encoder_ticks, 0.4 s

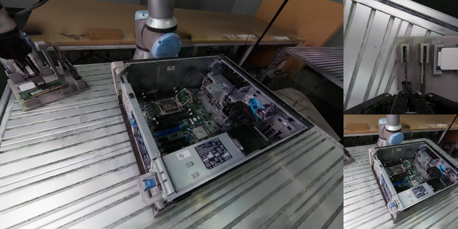R joints 3 -82 124 -128 -91 -197, 155 -423 64, -2 6 -100, -93 -36 0, 2. Camera 661 -230 409, -55 38 -74, 42 90 15
2086,1115,3461,587,1016,-197,2

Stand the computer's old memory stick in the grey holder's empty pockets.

2088,1118,3471,562,1015,-195,0
